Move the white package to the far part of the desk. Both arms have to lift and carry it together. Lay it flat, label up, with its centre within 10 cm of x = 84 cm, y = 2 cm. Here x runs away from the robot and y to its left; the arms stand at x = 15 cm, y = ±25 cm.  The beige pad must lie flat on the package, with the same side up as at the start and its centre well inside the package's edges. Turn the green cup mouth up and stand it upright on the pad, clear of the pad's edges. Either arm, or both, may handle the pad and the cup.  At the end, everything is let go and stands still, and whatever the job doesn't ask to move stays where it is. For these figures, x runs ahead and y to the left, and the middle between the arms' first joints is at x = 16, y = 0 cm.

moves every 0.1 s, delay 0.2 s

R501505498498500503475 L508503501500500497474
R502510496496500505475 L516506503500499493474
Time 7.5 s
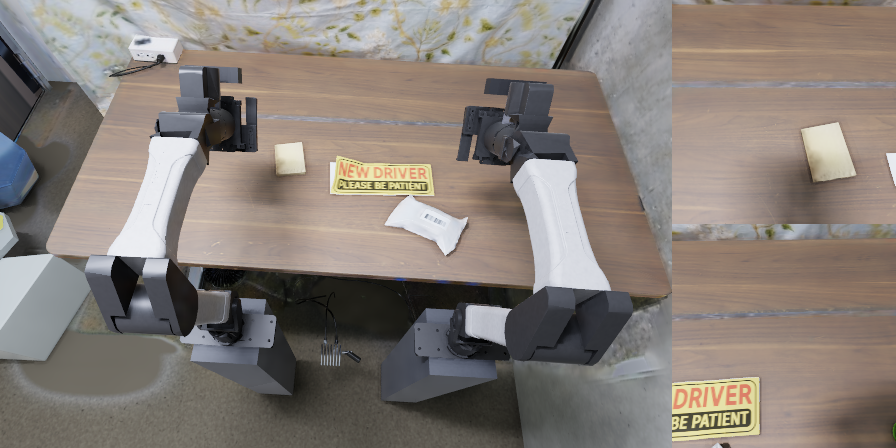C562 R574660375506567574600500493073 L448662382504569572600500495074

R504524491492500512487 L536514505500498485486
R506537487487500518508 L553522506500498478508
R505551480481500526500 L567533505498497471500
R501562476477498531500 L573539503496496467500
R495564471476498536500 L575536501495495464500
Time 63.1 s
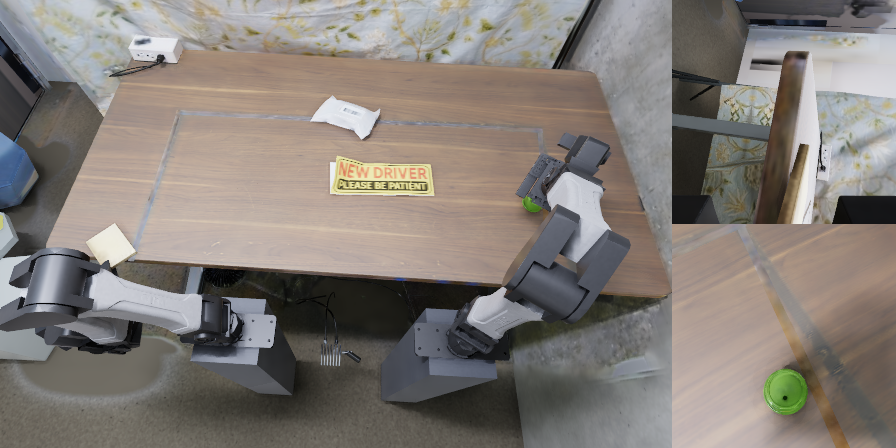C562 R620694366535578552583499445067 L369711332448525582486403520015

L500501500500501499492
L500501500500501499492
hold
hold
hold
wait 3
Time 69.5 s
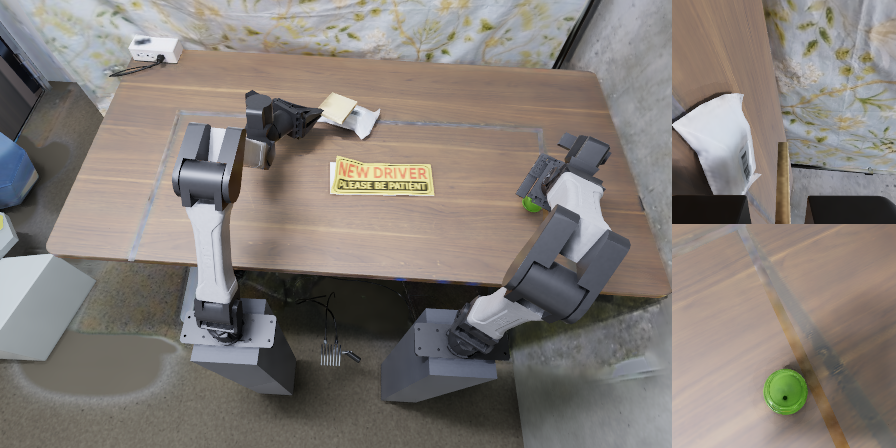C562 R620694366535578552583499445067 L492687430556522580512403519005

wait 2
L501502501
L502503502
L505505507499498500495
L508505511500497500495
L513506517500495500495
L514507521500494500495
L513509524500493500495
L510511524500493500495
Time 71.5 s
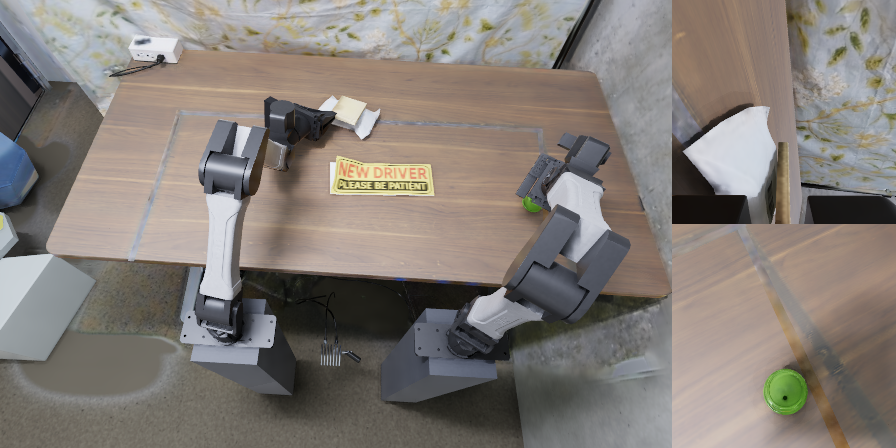C562 R620694366535578552583499445067 L500699439551524583512403521005

L497501503
L498501503
L498501502
L498501501
hold
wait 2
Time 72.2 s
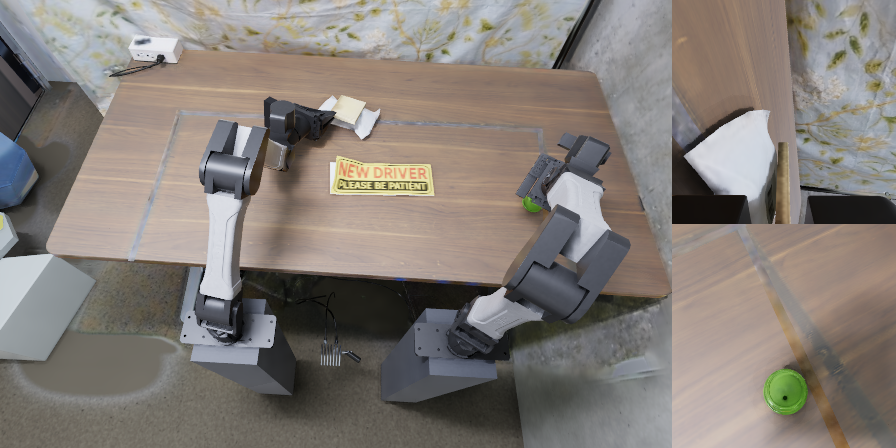C562 R620694366535578552583499445067 L500699440549524584511403521005

R502502502 L499500500500500500540
R504503505 L500500500500500500540
R509509513 L500500500500500500540
R513513521 L500500500500500500530
R517515527 L494498501501499500511
R519514530504499498500 L490497503501498500507
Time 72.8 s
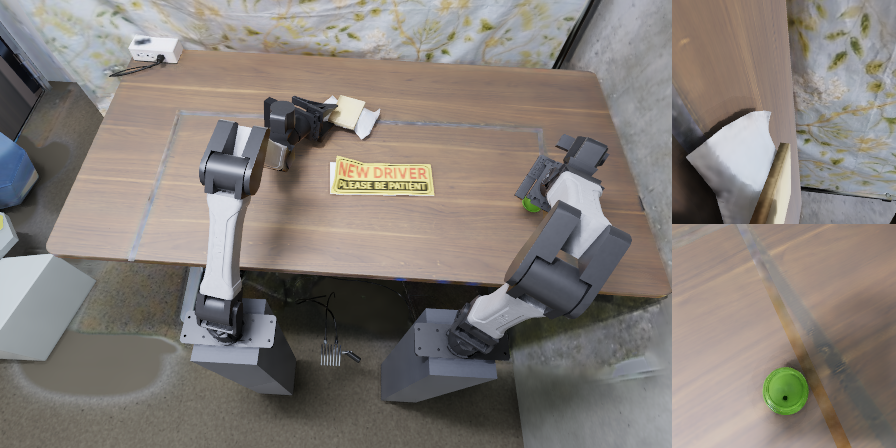C562 R620698367534580550583499445067 L500699440549524584511403521054

R518512528505499498500 L478496507501496500500
R516512524505499497500 L466494510501493500500
R514511521505499497500 L459479512504492500500
R513510519505499497500 L461464511507492499500
R511507516504499498500 L471446507510494499500
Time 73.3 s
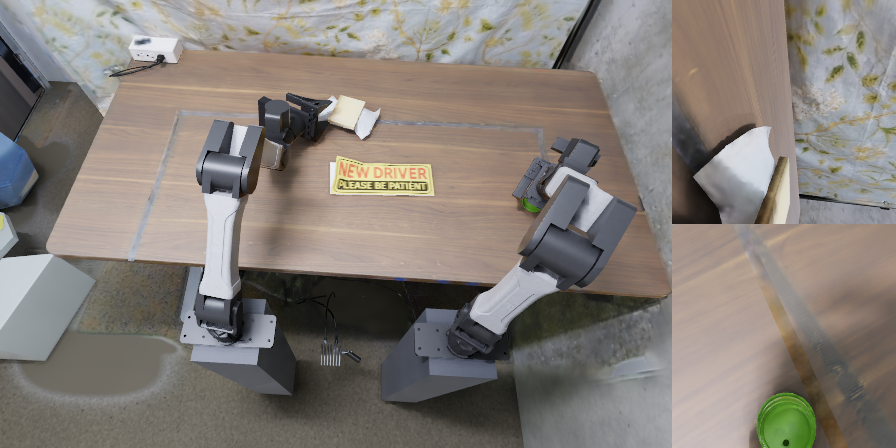C562 R624708373533581549583499445067 L494699442546523586511403521063

R509504513504499498500 L480429503513496499500
R508499510503499498500 L486422501515498499500
R507498509503499498500 L488424499514498499500
R505498507 L489443498511499499500
R505498507 L491459498508499499500
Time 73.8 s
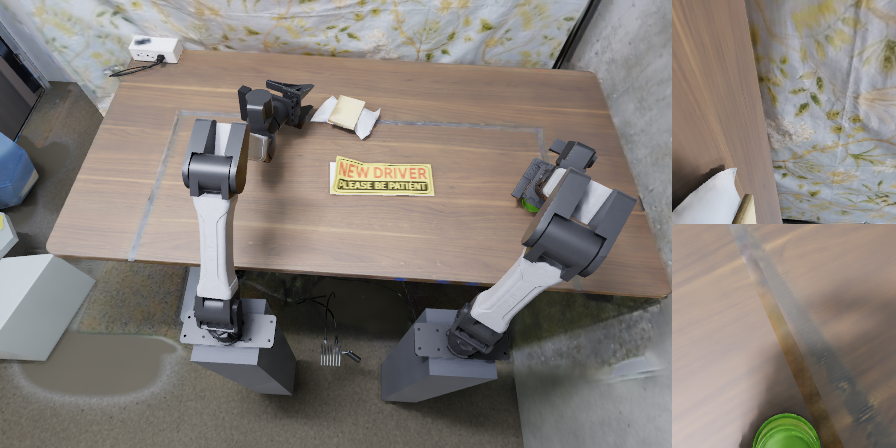C562 R626711376534579550583499445067 L484687446539515591508401513063

R505498506 L495470498505500500500
R504498505 L498472497505500500500
R504498504 L499473497504500500500
R503498504 L499473497504500500500
R502498503 L499473497504500500500
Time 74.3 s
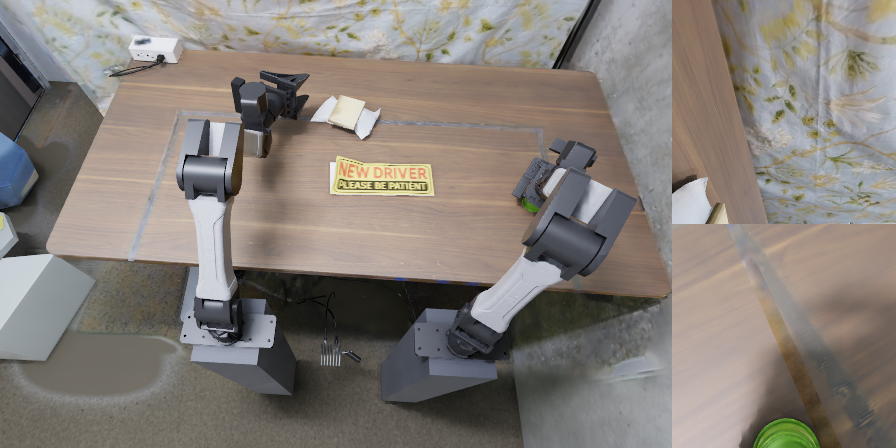C562 R627711377535579551583499445067 L482681446538511592508401509063

R501498502 L499473497504500500500
R500498501 L499475497504500500500
L499483497
L499496498
L499507499
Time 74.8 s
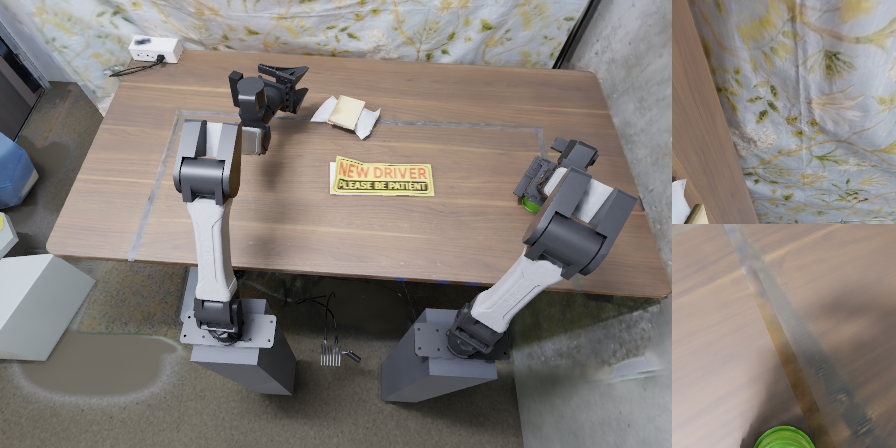C562 R628711377535578552584499445067 L482674446538507592507400504063

L499511500
L499511500
L500510500
L500510500
L500509500
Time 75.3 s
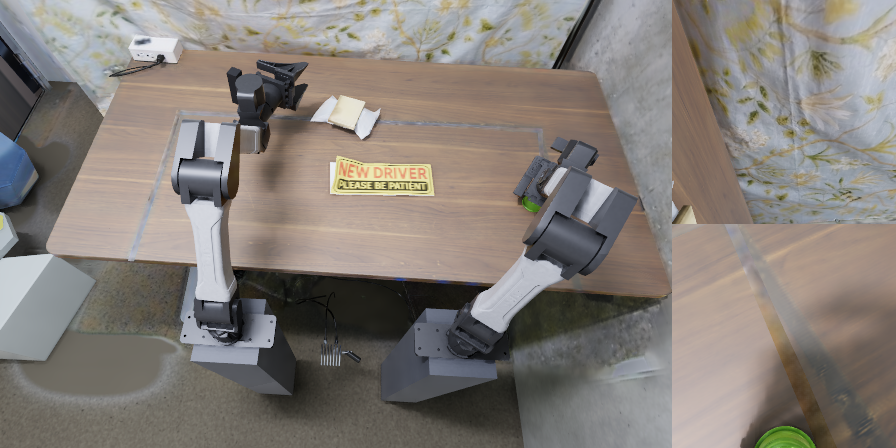C562 R627711378535578552584499445067 L481672446538506592507400503063

L500508500
L500508500
L500508500
R500500500500500500460 L500507500
R500500500500500500460 L501507500
R500500500500500500460 L501507500
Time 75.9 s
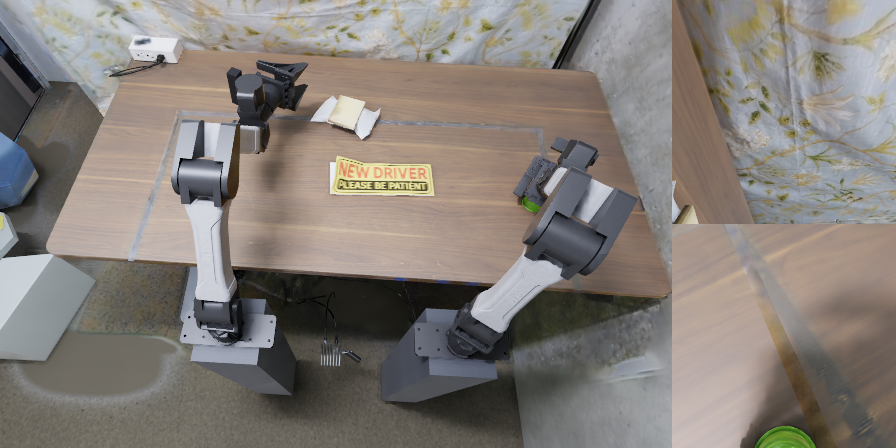C562 R627711378535578552584499445060 L481672446538506592507400504063

R500500500500500500460 L501507500
R500500500500500500460 L501507499
R500500500500500500460 L500506499
L501503499
hold
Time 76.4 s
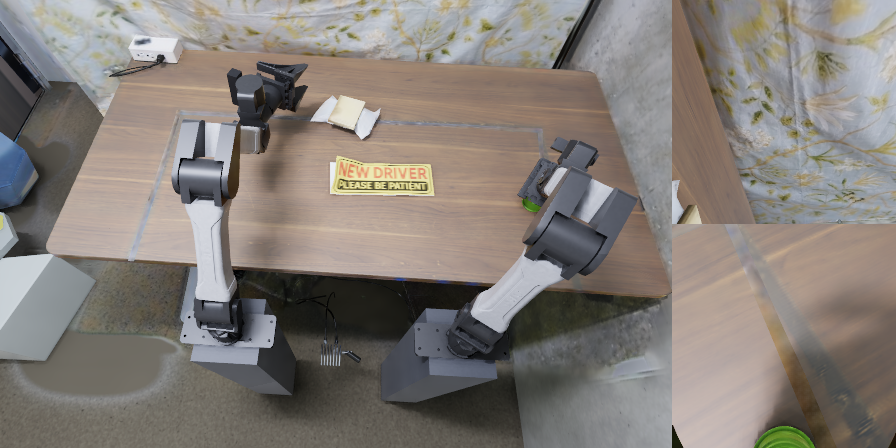C562 R628711378535578552584499445045 L481673446538507592507400505063

hold
hold
R500491500 L505499496500502500511
R500482500 L510498493500503500511
R498461499500501501490 L524495482500506501506
R495442496500501502490 L534490474501509501500
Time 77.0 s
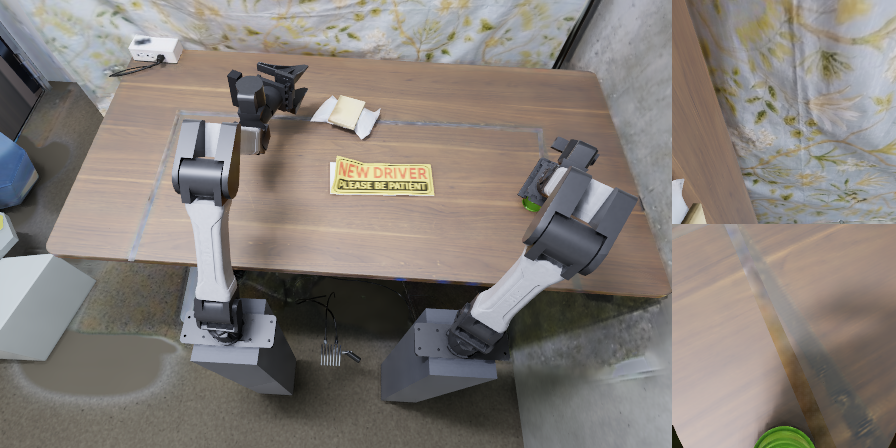C562 R628710378535578552584499445045 L481674446538508592507400506071

R481444489500506513490 L549481464503513502500
R466455483500510524490 L557465458506516502500
R451484474497514536490 L558453455509517502500
R440507467494516544490 L556449454510517502500
R436513466493519548490 L553456453509516502500
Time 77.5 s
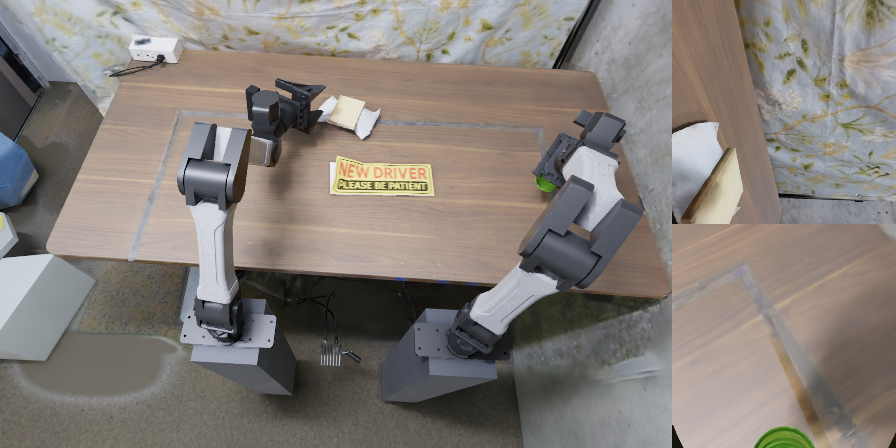C562 R626691380531577555581509443045 L494682435547516587510401513074

R436507470494520548490 L552464451507516502500
R437501472494522548490 L551470449505517502500
R438496473493522547490 L549472448504517502500
R441490475492523547490 L547470447505517502500
R444484478491524546490 L545470445505517502500
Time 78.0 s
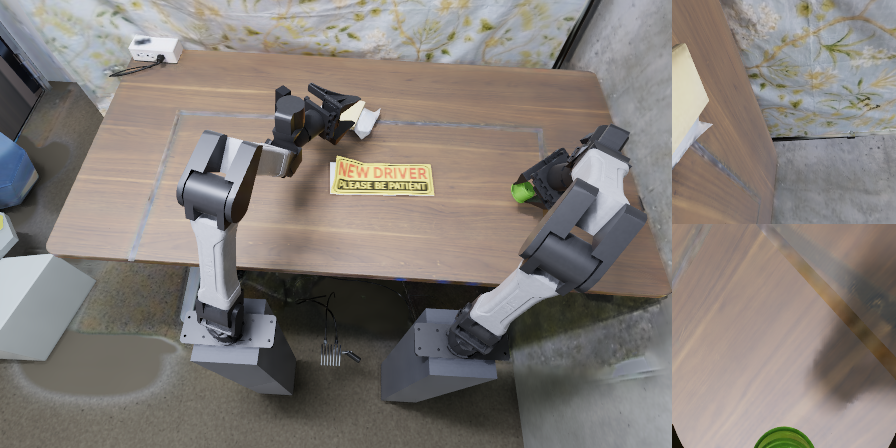C562 R609693372498587550553543427045 L514674417563514576514401507074

R448480480490524545490 L543470442506517502500
R451477481488524545490 L541472440506517502500
R456475482487524545490 L537474439505517501500
R459473483486524545490 L535475437505517501500
R463471485484524545490 L532476437505517501500
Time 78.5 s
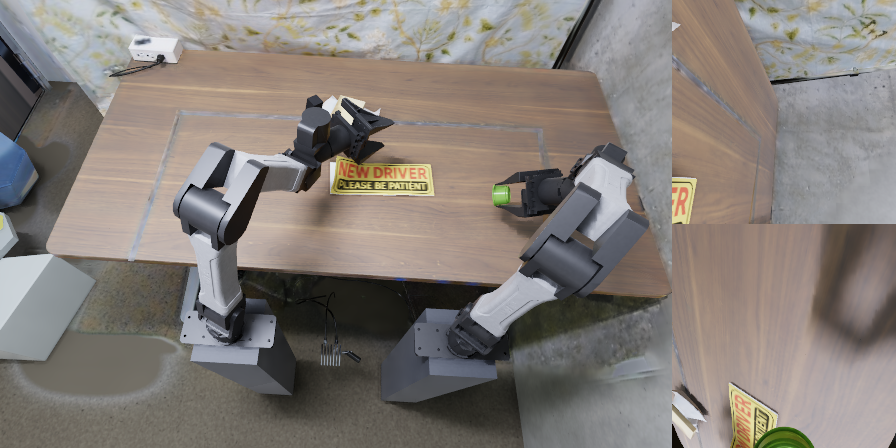C562 R593688368468581548506553415045 L532671396577516562519402503074

R465469486484524544490 L531475436505517501500
R469467488483523544490 L532477438505516500500
R471467489482523544490 L532480440505514500500
R476469491483521541490 L530484451505510500500
R478471491483519539490 L526487462505505499500
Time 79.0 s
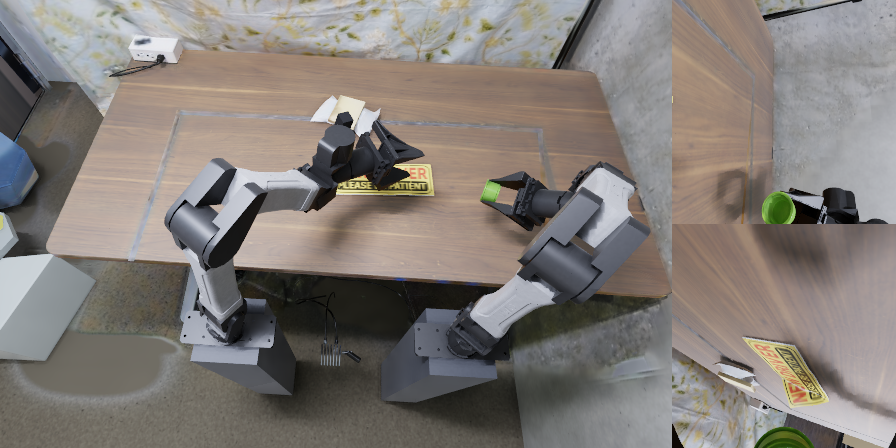C562 R583679364444566551460532414045 L545668372588518545521402498074

R483477493486515531490 L517486478505501498500
R486482494489512524490 L511486488504498498500
R490489495492508516490 L504484497505497497500
R492493495494505511490 L502483500504497497500
R494496495495503507490 L501483500504498497500
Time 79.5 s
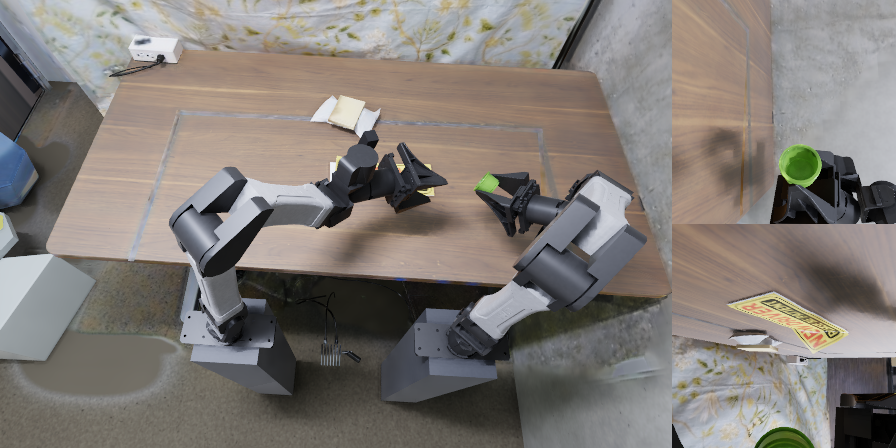C562 R578671364433550555438504421045 L554670358591520536523403495074

R494499494495502506490 L501483499504499497500
R494499494496502505490 L501483499504499497500
R494499494496501504490 L501482499504499497500
R495499495497501504490 L501483498504499497500
R497499497498501502490 L500483498504500497500
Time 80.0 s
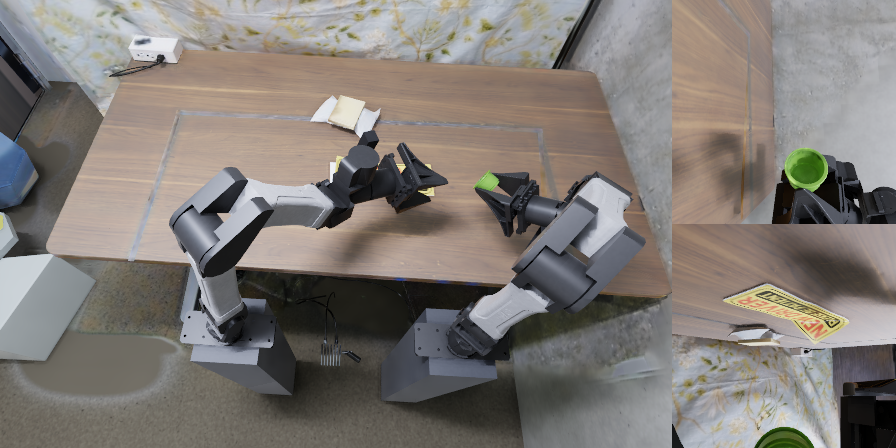C562 R577670363432548556436499423045 L554670359590520538524403495074

R498501498 L500485499503500497500
L500490500502500498500
L500496501
L501497501
L501498501
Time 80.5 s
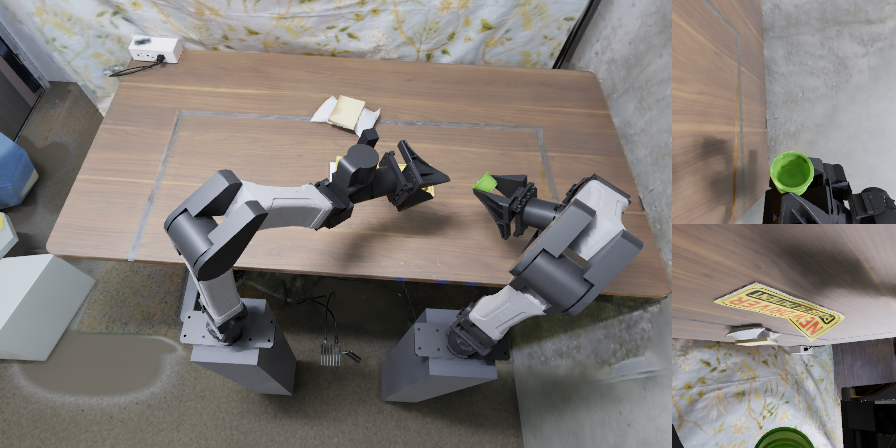C562 R576669362431547555435495424045 L554666358591517539522403493074

L501498501
L501498501
L501498501
L501498501
L500498501
hold
L504499502
L508499503
L519500506
L529504508
L538513510
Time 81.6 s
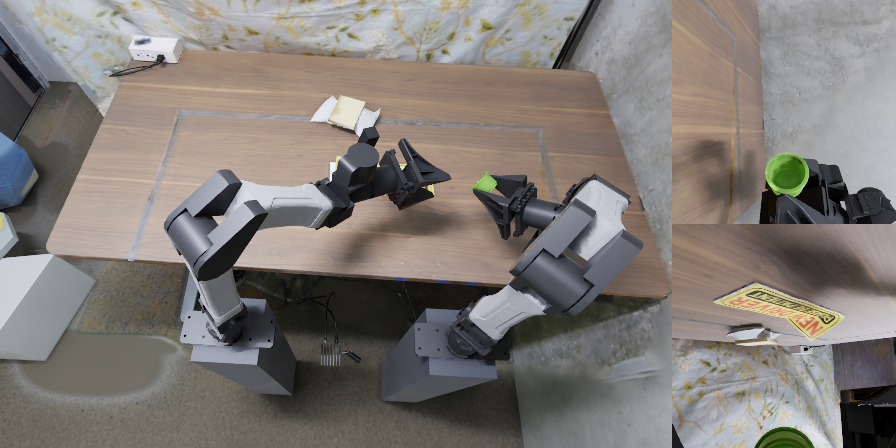C562 R576669362431547555435495424045 L555664359591515539520402492074

L539520511497500503500
L535522512497499503500
L531521512497498504500
L526521511496498504500
L524522510496499504500
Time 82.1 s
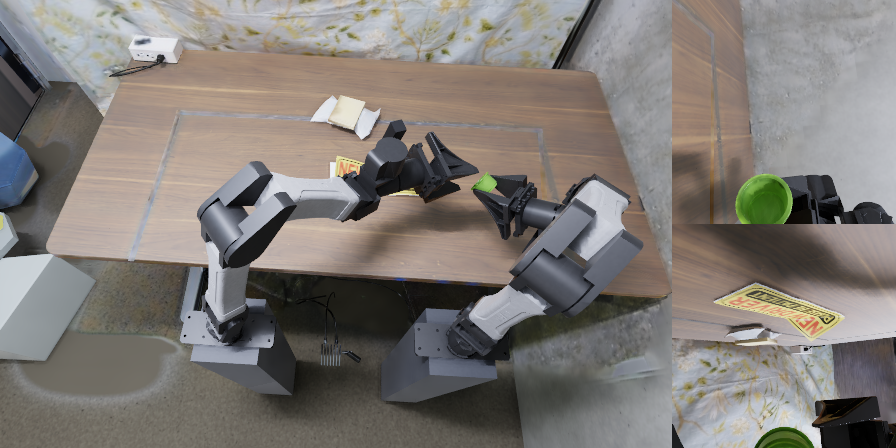C562 R576669362431547555435495424045 L569663362592512538517402489074

L518525508495499505500
L514528506494499506500
L508529503494499507500
L506527501494500506500
L504527501494500506500
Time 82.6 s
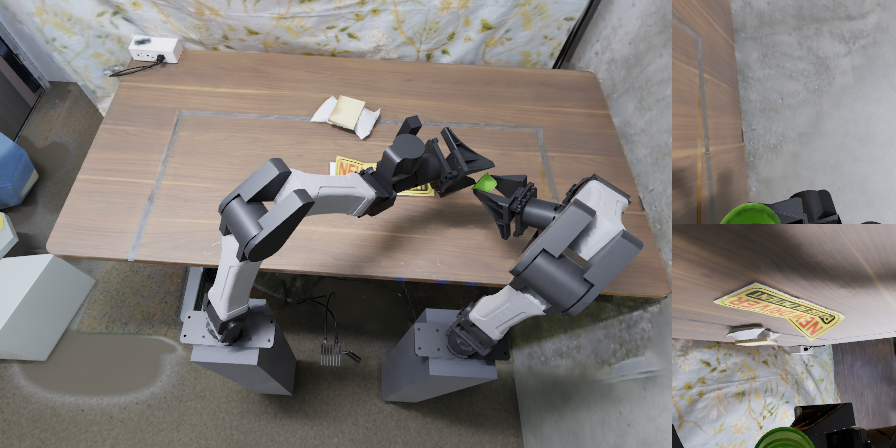C562 R576669362431547555435495424045 L576662364592509539515402487074

L504526501494500506500
L504526501494500506500
L504526501494500506500
L502525500494500506500
L501524500495500506500
R498498500 L500523499495500506500
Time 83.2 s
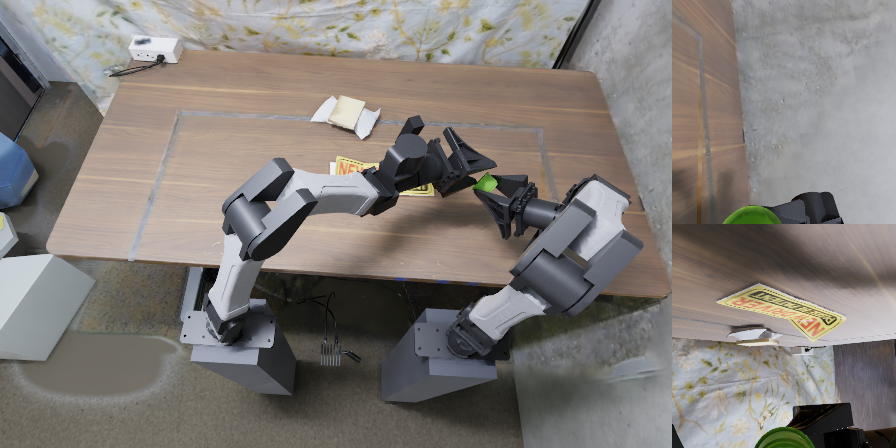C562 R577670362432548556435497424045 L578663365592510539516402487074

R498497500 L499521500496500505500
R498495500 L499519499496500505500
R498495500501500503490 L498517499497500504500
R498494500501500503490 L498516500497500504500
R499494501501500503490 L498516499498500504500
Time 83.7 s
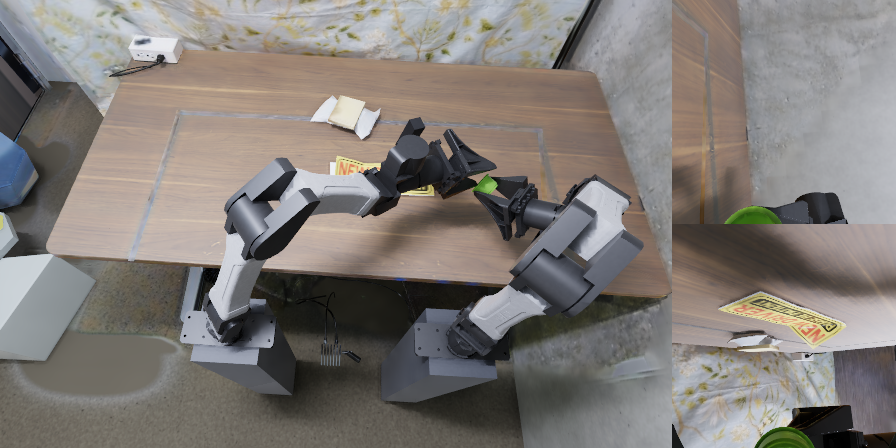C562 R577671362433550555435497424045 L578664365591511539517402489072

R499494501501500503490 L498516499498500504500
R499494501501500503490 L498515500498500504500
R499494501501500503490 L498515500498500504500
R499494501501500503490 L498515499498500504500
R499494501501500503490 L498515499498500504500
R499495501501500503490 L498515500498500504500
R499495501 L498514500498499504500
R499494501 L498514500498499504500
R499494501 L498514500498499504500
R499494501 L498514500498499504500
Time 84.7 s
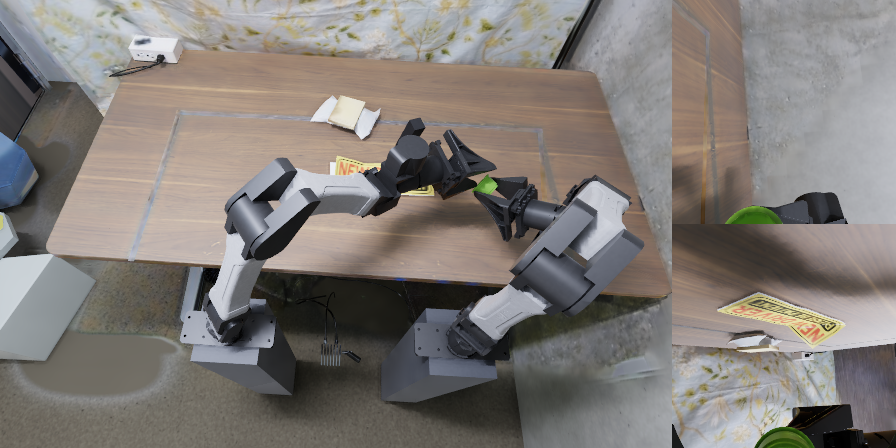C562 R577671362432549555435495424044 L578664365592512539517402490071

R499495501 L498514500498499504500
R499495501 L498514500498499504500
R499495501 L498514500498499504460
R499495501 L498514500498499504460
L499513499499500504460
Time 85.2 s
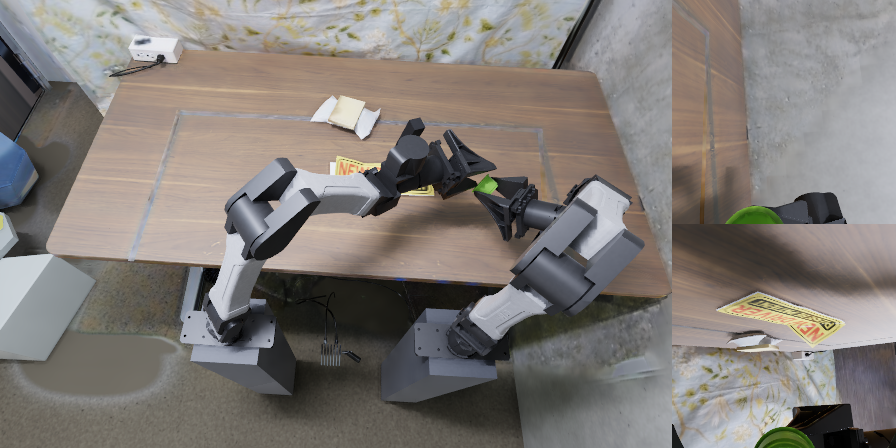C562 R577670362432548555435494424044 L578665365591512539517402490064

R499504499 L499509497500501503465
R500504500 L498516498498501505484
R500504500 L497521498497500507495
R500504500 L497521498497500507500
R500504500 L497521498497500507500
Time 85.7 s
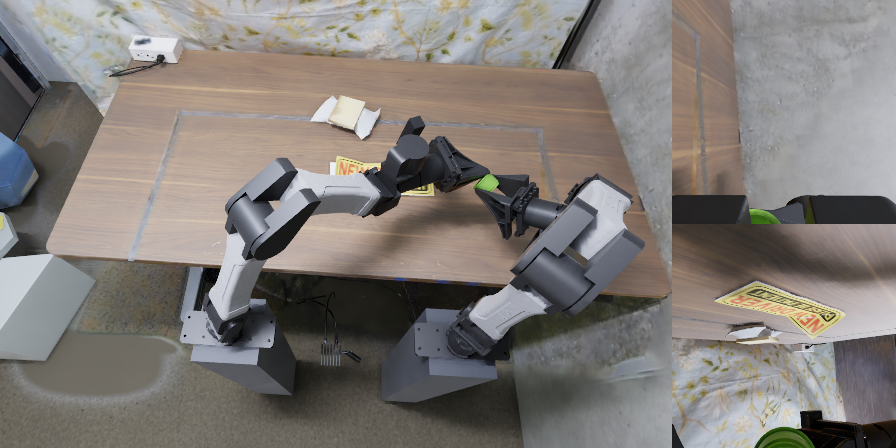C562 R577669362431546556435494424044 L579662365592508540514402489005

R500504500 L497521498497500507496
R500503500 L497521498497500507496
R500503500 L497521498497500507496
R500503500 L497521498497500507496
R500503500 L497521499497500507496
R500503500 L497521498497500507496
R500503499 L497521498497500507496
R500502499 L497520498498501507496
L497520498498501506496
L497519498498501506496
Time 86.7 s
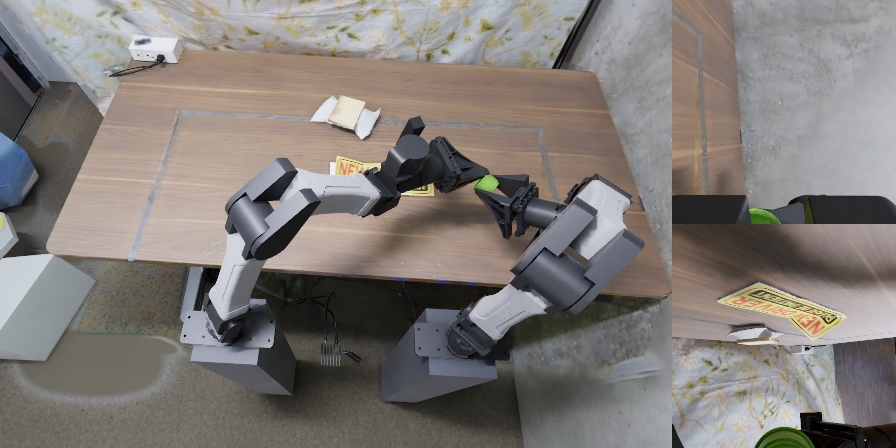C562 R577669363432547556435496424044 L578663365591509540514402489005

L497519498498500506496
L497519498498500506496
L497519498498501506496
L497519498498500506496
L497519498498501506496
L497519498498500506496
L497519498498500506496
L497519498498500506496
L497519498498500506496
L499508500499501503520
L500497501500501499520
L500497501500501500517
L501488499502501497500
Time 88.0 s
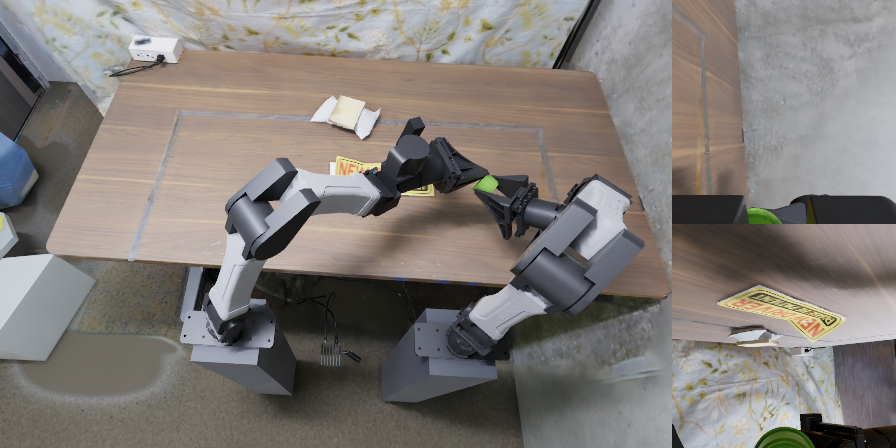C562 R577670362432547556435496424044 L578664365591511540516402491017

L498486501502501497500
L495488503
L490485506502501497500
L486484508502501497500
L484489507502501499500
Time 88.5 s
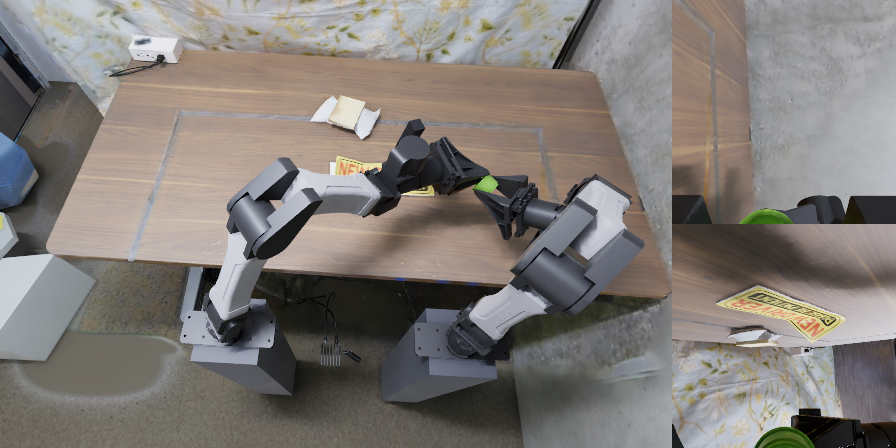C562 R577670362432548555435495424044 L578666365591513539517402492025

L482494509
L482500508501499501500
R503500501 L482505508501498503500
R503499502 L483507509501498504500
R503498502 L483508509501498504500
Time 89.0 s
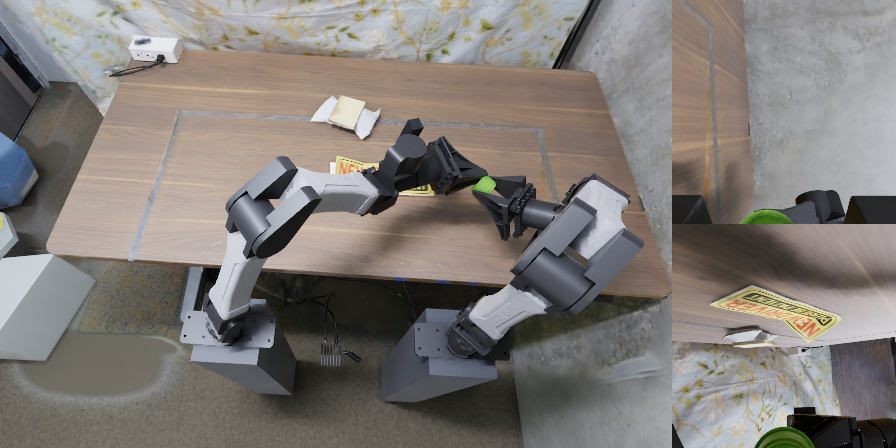C562 R576670362431548554436494423044 L577666365592512536516402492025

R503498502 L484508509501498504500
R503498502 L484507509501498504500
R503498502 L484508509500498504500
R503498502 L484507509501497504500
R503498502 L484508509500497504500
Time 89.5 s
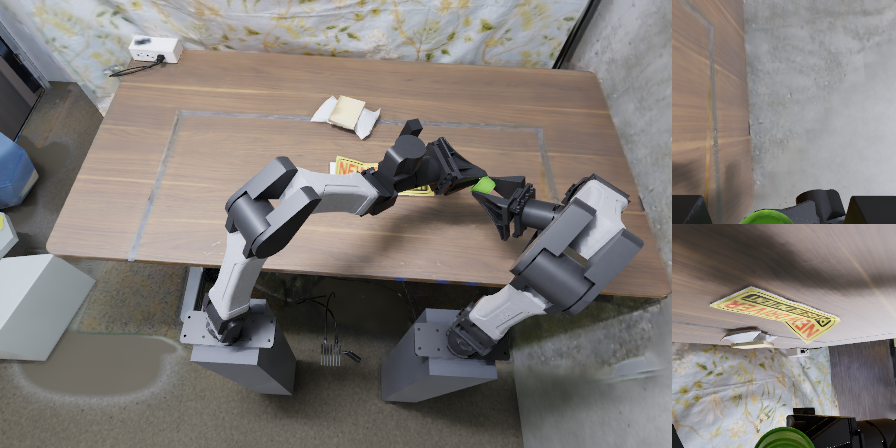C562 R575670362431548554436494423044 L577666365592512536516402492025

R503498502 L484508509500497504500
R502499502 L484508509500498505500
R502499502 L484508509500498505500
R502499502 L484508509500497505500
R502499502 L484507509500498504500
R502499502 L484507509500498504500
R502499502 L484507509500497504500
R502499502 L484508509500498505500
R502499502 L484508509500498505500
R502499501 L484508509500498505500
R501499501 L484508508500498504500
L485507508501498504500
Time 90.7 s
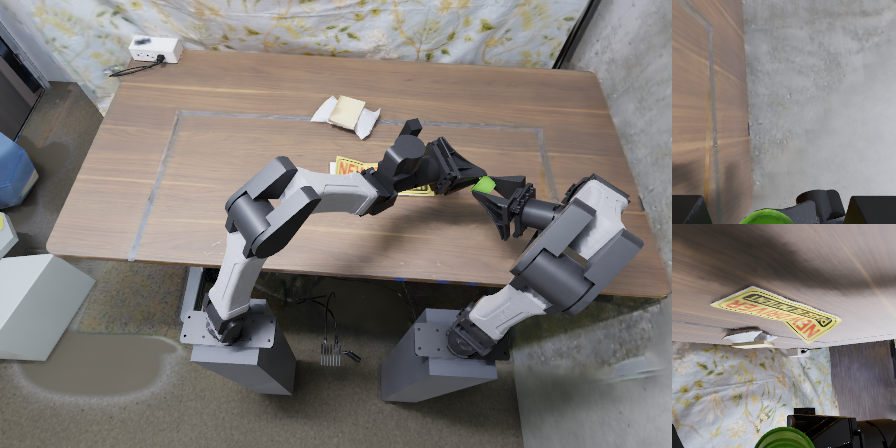C562 R576670362431548554436495423044 L577666365592512536516402492025

L485507508500498504500
L485508508500498505500
L485508508500498505500
L485508508500498505500
L485507508500498504500
L485507508501498504500
L485507508500498504500
L485508508500498505500
L489496507501499500507
L494484507503501495507
L494485507503501495500
R500504499 L494485506503501495495
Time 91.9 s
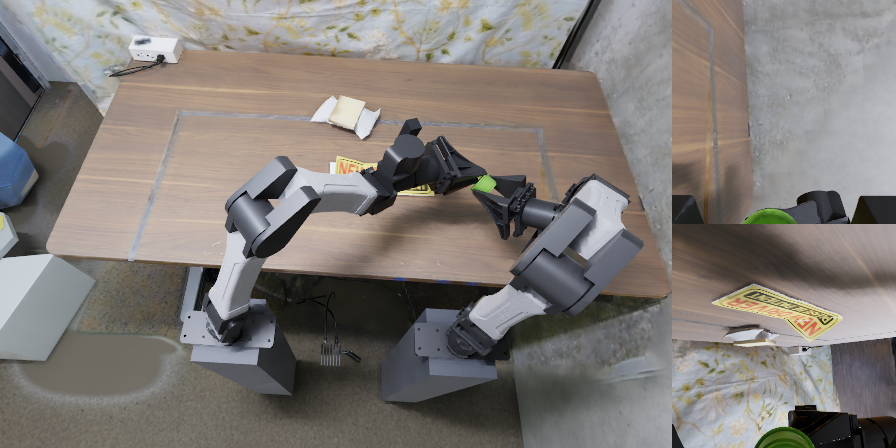C562 R576669362431547555436495424044 L577666366592512537516402492033

R500504499 L494488507502500496500
R500505499 L494487507502500496500
R499504499 L494487507502500497500
R500504499 L494487507503500497500
R500504499 L494488506503500497500
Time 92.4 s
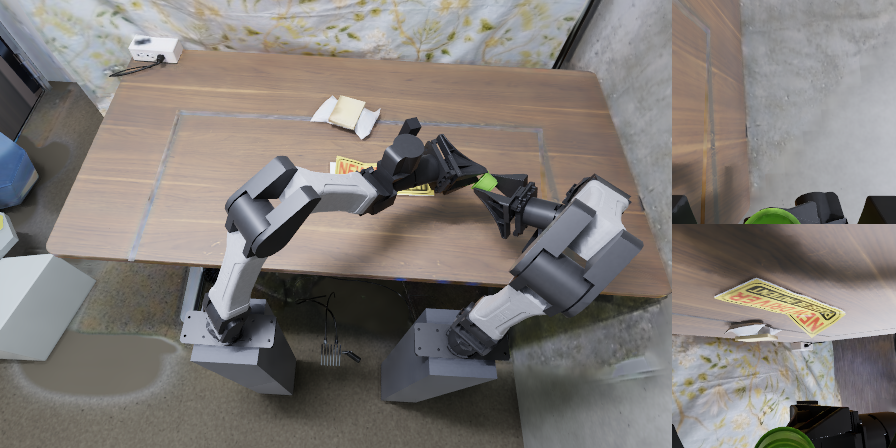C562 R576668363431545556435495424044 L577665366592511537515401492033

R499504499 L496488505503500497500
R496511496495498498490 L499481500504501495500
R494516494493498498490 L505469494506502492500
R495516494493498498490 L505466493507502491500
R496515494493498498490 L505466493507502491500
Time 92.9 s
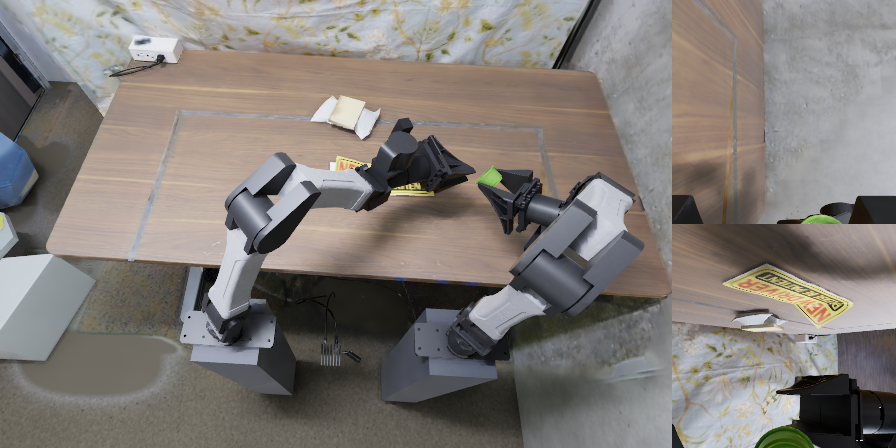C562 R577665364431542559434498425044 L573671370591517538521402496030

R496514494494498498490 L505467494507502491500
R497511495495499498490 L503470496506502492500
R497508497497499499490 L501474498504501494500
R498504499 L500479500503500496500
L500484501502499497500
